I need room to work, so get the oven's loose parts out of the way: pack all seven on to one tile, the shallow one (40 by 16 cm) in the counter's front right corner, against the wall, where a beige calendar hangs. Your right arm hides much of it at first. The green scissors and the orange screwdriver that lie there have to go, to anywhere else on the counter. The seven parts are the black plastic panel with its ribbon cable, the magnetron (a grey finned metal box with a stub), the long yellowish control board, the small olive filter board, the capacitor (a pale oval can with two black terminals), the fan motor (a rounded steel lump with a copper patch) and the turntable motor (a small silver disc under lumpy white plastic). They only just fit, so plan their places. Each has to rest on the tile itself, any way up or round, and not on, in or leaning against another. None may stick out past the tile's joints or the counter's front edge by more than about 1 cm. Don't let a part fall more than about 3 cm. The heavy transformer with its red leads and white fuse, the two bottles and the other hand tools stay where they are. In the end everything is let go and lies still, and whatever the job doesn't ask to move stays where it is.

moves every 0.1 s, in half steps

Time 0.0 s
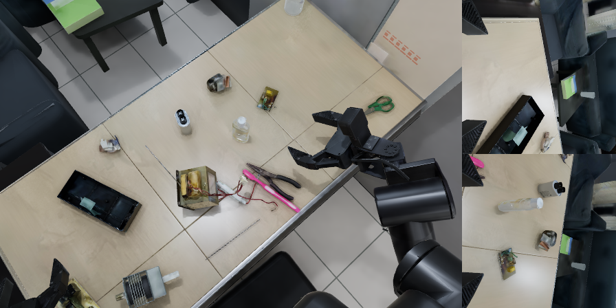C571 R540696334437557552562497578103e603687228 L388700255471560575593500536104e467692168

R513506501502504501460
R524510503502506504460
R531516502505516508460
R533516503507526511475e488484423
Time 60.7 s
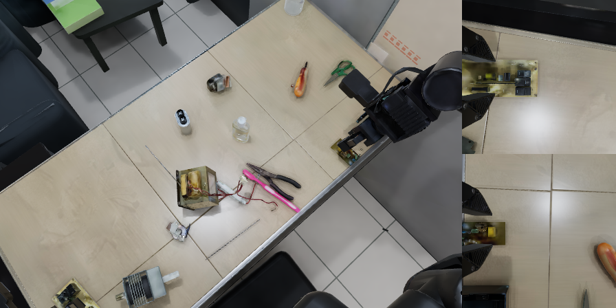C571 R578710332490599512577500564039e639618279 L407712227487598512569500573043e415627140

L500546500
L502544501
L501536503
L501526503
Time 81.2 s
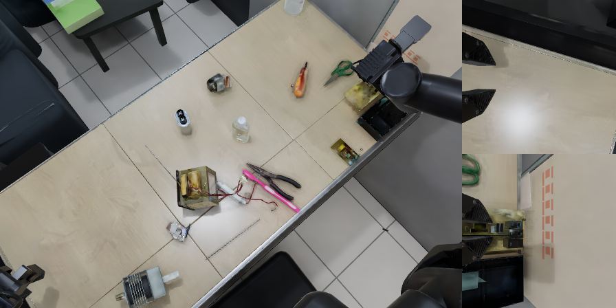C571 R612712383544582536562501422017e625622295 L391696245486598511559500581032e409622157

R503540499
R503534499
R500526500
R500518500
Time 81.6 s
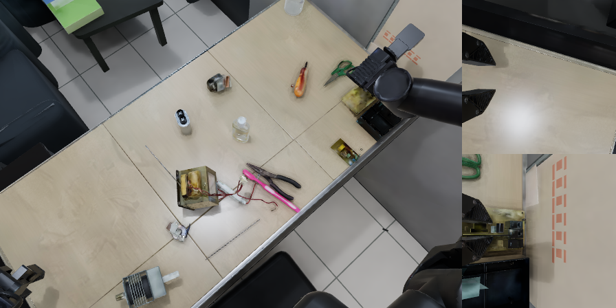C571 R612718383545582536563500422017e623623297 L391696245486598511559500581032e409622157

R500508500
hold
hold
hold
R500500500500498500516
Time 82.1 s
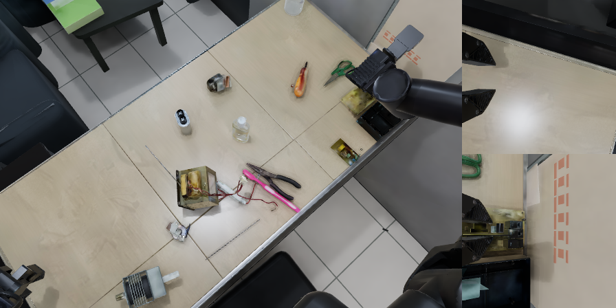C571 R612719383545582536563500422018e622623297 L391696245486598511559500581032e409622157

R500498500500498500516
R500492500500500500514
R498484499500500500505
R497466501
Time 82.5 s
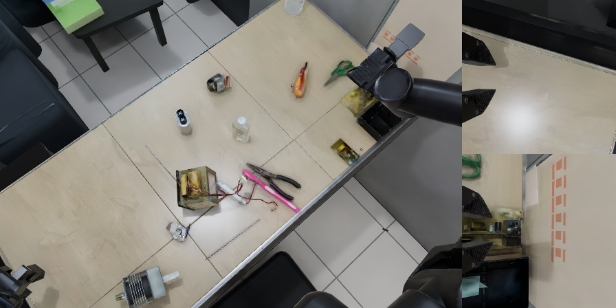C571 R613717383545582536563499422031e623623296 L391696245486598511559500581032e409622157

R499452502
R498446503
R496446502
R496468502
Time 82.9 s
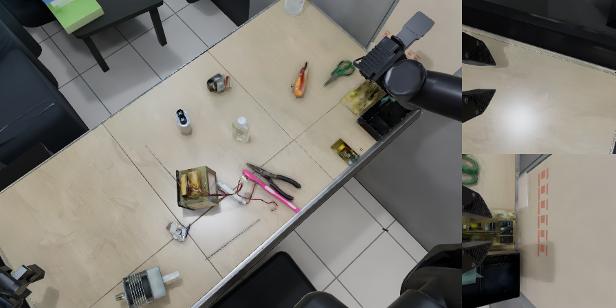C571 R612708383545582536563500422031e626621294 L391696245486598511559500581032e409622157

R498488503
hold
hold
R486496489500496500540
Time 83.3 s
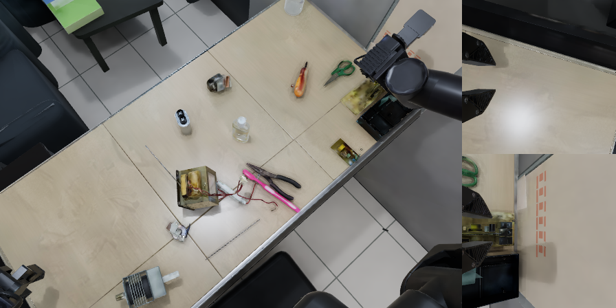C571 R612707383545582536563500423036e627621293 L391696245486598511559500581032e409622157

R473492479500492500540
R450490463498484503530
R436486451497476505512
R420484439495468504500
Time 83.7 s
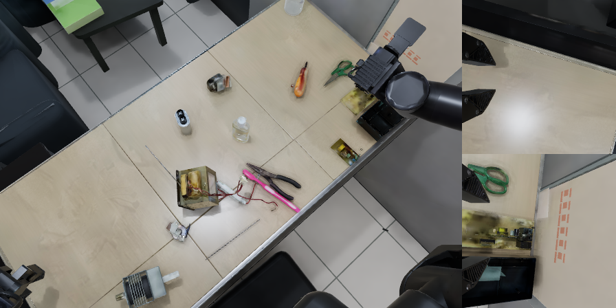C571 R601705375538583540573499432071e631621289 L391696245486598511559500581032e409622157

R411482431495462504500
R406480428494460506500
R407478429494462506500
R406478430495464504500
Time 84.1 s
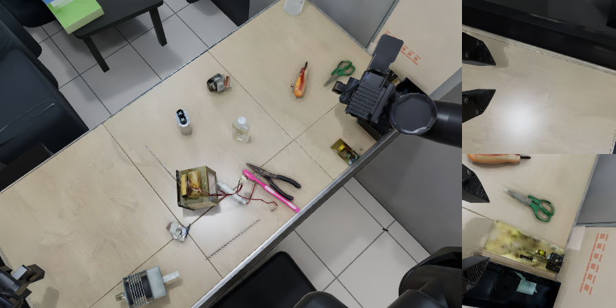C571 R582701360523586545589499455071e635622283 L391696245486598511559500581032e409622157

R407478429493464503500
R407478429493464503500
R407478429495464504500
R407480426495466501500
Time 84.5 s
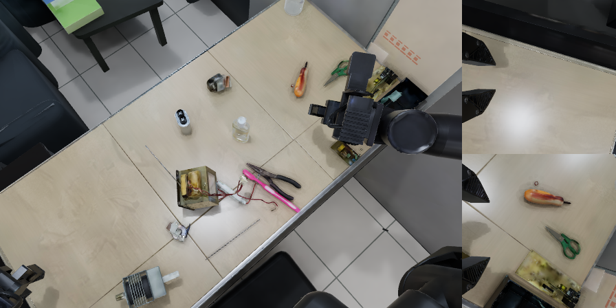C571 R563697345510589545598500479071e635621284 L391696245486598511559500581032e409622157

R406480428493466500500
R403478428495466501500
R407478429495470501500
R407480426493472500500
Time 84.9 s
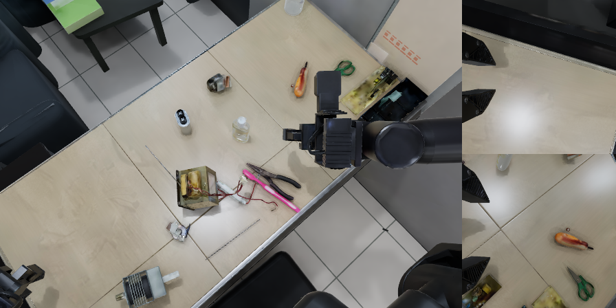C571 R544694329500591541600499501071e628620291 L391696245486598511559500581032e409622157

R405478429496472500500
R403478428496472500500
R405478425493474500500
R406478428494476499500
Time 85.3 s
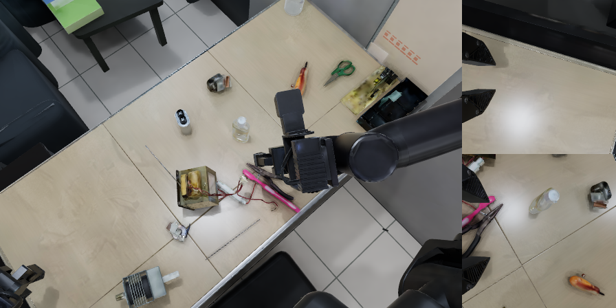C571 R525690314494593536598500519071e614615303 L391696245486598511559500581032e409622157

R407478429496476500500e394446553
R407478426496478500500e383436544
R410474433499480497500
R405478429497482498500
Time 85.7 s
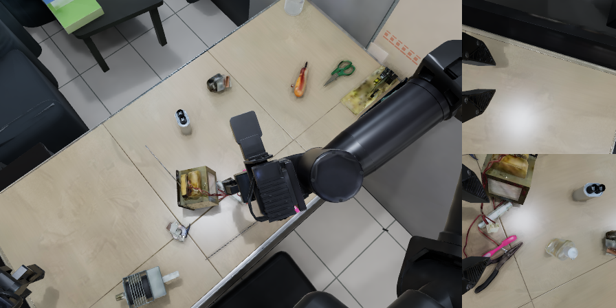C571 R507686299490595531595499532071e590606311 L391696245486598511559500581032e409622157

R403478428494484499500
R404480427494484499500e378468502
R406480428496486500500e381474492
R405478429497488498500
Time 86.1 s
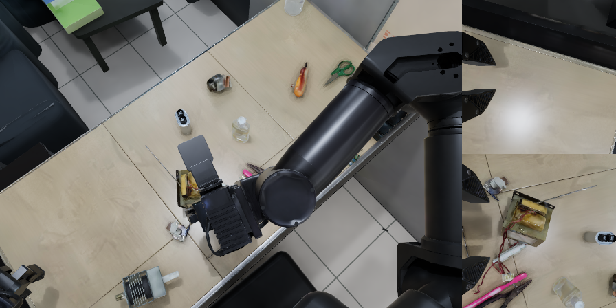C571 R488682284489596525591499541071e566601312 L391696245486598511559500581032e409622157

R407482426495490497500
R410508433494490499500
R417532439494490499500
R449564465493494496500e440558488
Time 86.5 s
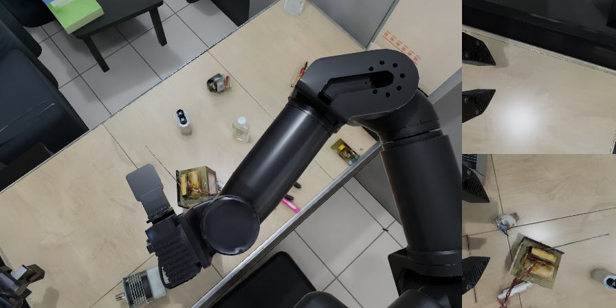C571 R470685272489597521588500547071e546604307 L391696245486598511559500581032e409622157

R473584486495494497500e469572498
R492598498494496494500
R497598501494496494500
R500586504493496496500
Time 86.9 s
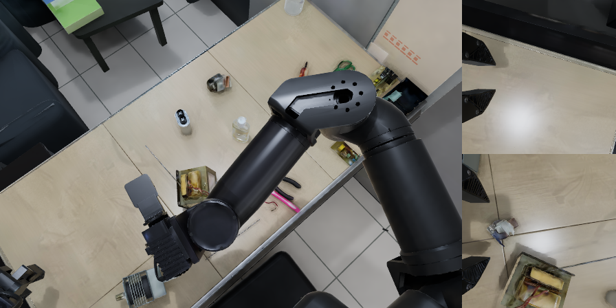C571 R467703272490598517587500550071e542615307 L391696245486598511559500581032e409622157

R501574505496496495500
R501552505e500544500
R502538501497498498500e504540500
R503522495
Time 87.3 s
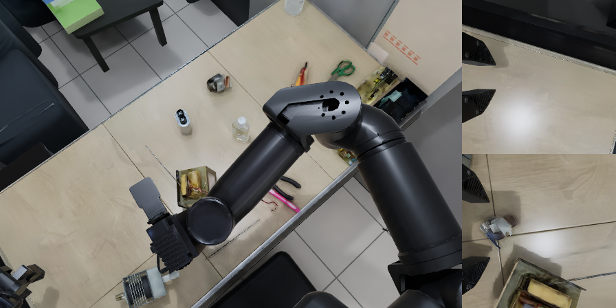C571 R467713273491599515586500552071e542622307 L391696245486598511559500581032e409622157

R502506501
hold
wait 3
R497512501
R495522501
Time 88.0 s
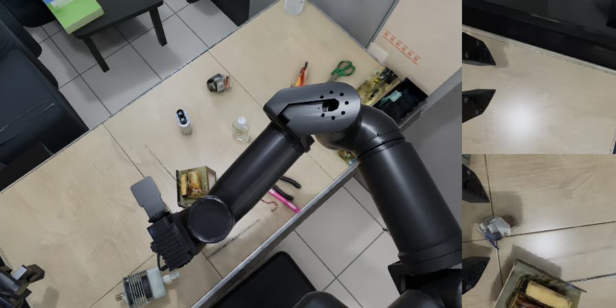C571 R466714273491599514586500551071e542624307 L391696245486598511559500581032e409622157

R496536502
R496546502
R501544503
R501538503
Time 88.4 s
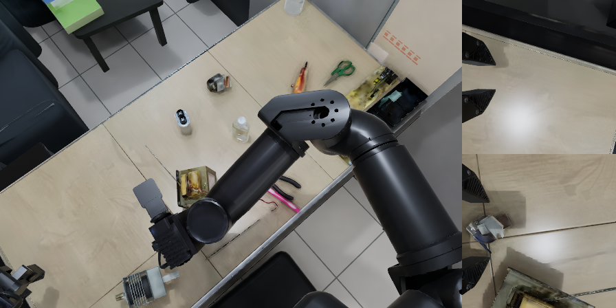C571 R465722274491599514586500551071e541627306 L391696245486598511559500581032e409622157

R501526503e500526496
R502518501e504524498
R501510498
hold
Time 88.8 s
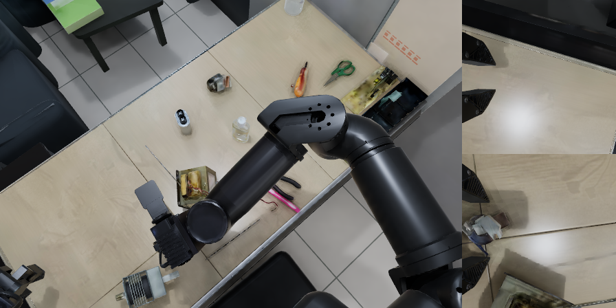C571 R465725274491599514586500552071e541631305 L391696245486598511559500581032e409622157

hold
hold
hold
R502500501502498501460
R500500500502498501460
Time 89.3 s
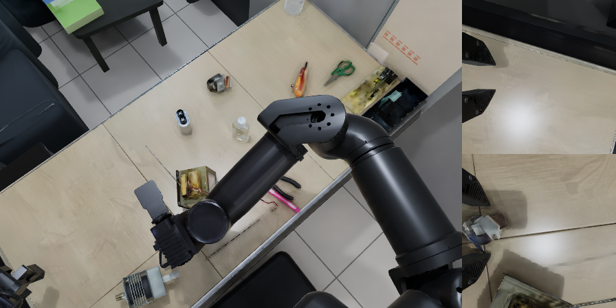C571 R465725274491598515585500552054e541631305 L391696245486598511559500581032e409622157

R503502499501500498460
R502500501500500500460
R500500500500500500460
R500500500500500500460
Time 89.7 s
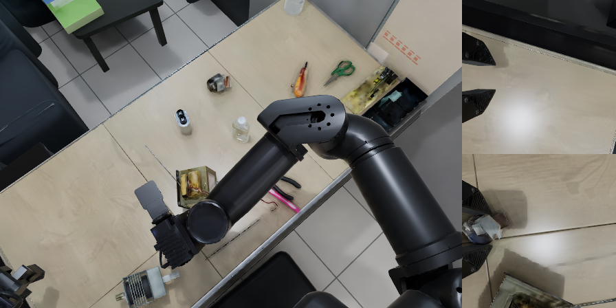C571 R465725274491598515585500552041e541630305 L391696245486598511559500581032e409622157

R500500500500500500460
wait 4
R500488500
R500474500
R497450501
R496432502502502501490
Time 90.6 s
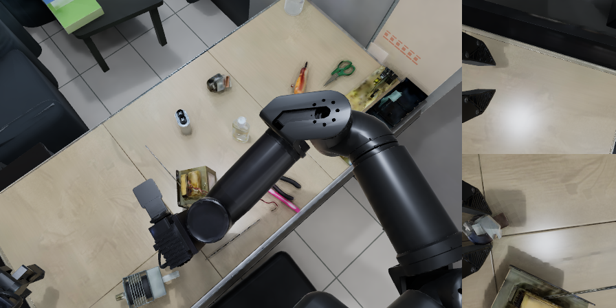C571 R466719274492599515586499552041e542627306 L391696245486598511559500581032e409622157

R493416503501506503490
R492408502501508503490
R492402502501508503490
R493402500501508503490
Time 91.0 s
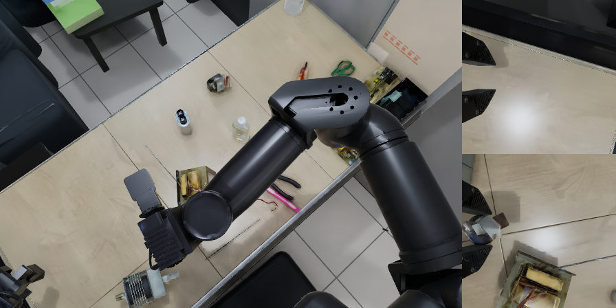C571 R466701274494599515588498547041e543620307 L391696245486598511559500581032e409622157

R492402502501508503490
R492402502500508504490
R505404508501510505490
R517406510502510504490
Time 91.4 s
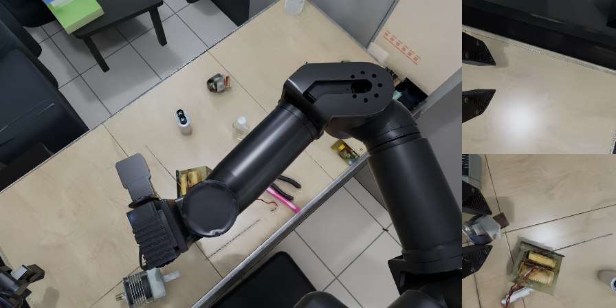C571 R468683274494599516591499540041e547612309 L391696245486598511559500581032e409622157

R553438524501510503490
R583468537501510503490
R601502541500510500490e604484525
R601520541502510501490e608490518
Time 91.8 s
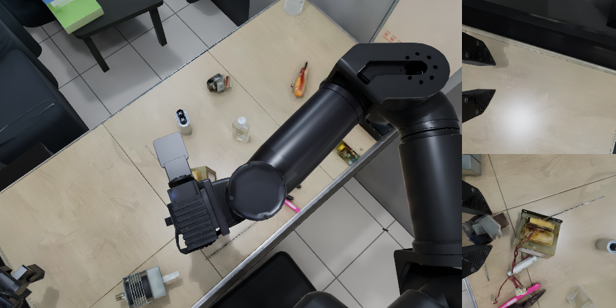C571 R485678281495599516594500534041e563609313 L391696245486598511559500581032e409622157

R603528545502512501490
R604528541500512500490
R604528541500512500490
R604530541500512500490
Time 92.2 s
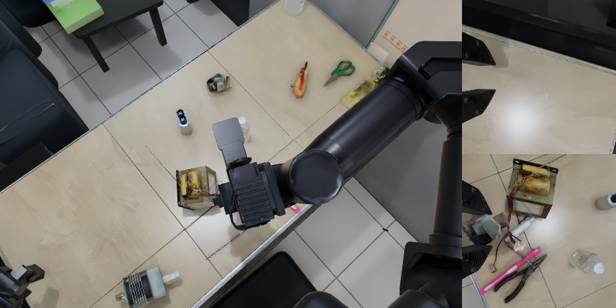C571 R506684290496598518597500526041e587611312 L391696245486598511559500581032e409622157

R605530539500512500490e628504469
R605532539497512501490e629506458
R604528543500512500490
R604528543500514500490
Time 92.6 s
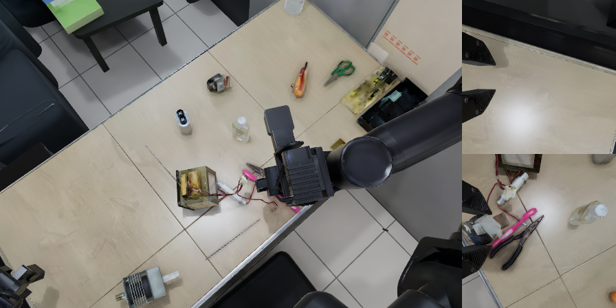C571 R528691299497598517598500518041e613614303 L391696245486598511559500581032e409622157

R605528539500514500490
R604528541500514500490
R605530539499514502490
R606532542499516502490
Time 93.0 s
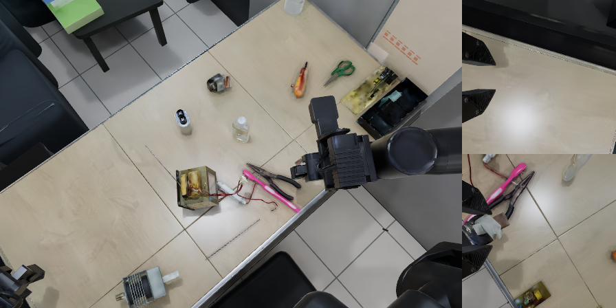C571 R549697307498598518599500511041e634621284 L391696245486598511559500581032e409622157

R606534542500516500490
R603536542500514500490
R588550536500514500490
R575564530501514498490
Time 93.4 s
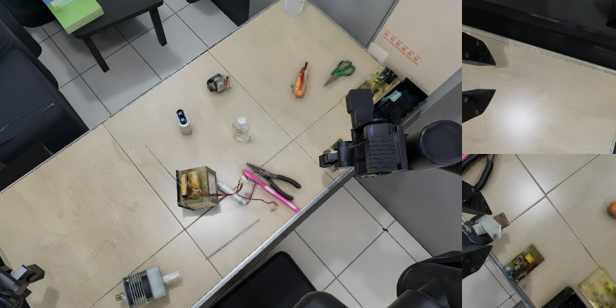C571 R567706315499598519600501501041e643625269 L391696245486598511559500581032e409622157

R548568512498510499490
R527566505497508498490
R512550500
R505534499498502499490
